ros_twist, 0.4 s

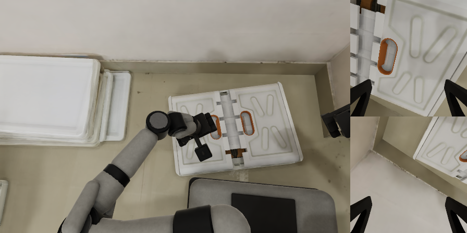R 402 -164 376, 53 -3 -85, -46 82 -33, 89. L 348 220 210, 5 -23 -97, -45 86 -23, 89. Camera 161 228 969, 30 10 -95, 9 -99 -8

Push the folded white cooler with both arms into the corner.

right_twist: {linear: {x: 0.000, y: 0.000, z: 0.000}, angular: {x: 0.00, y: 0.00, z: 0.00}}
right_gripper: {position: 0.090}
left_twist: {linear: {x: 0.065, y: 0.155, z: -0.109}, angular: {x: -0.07, y: -0.40, z: 0.53}}
left_gripper: {position: 0.089}
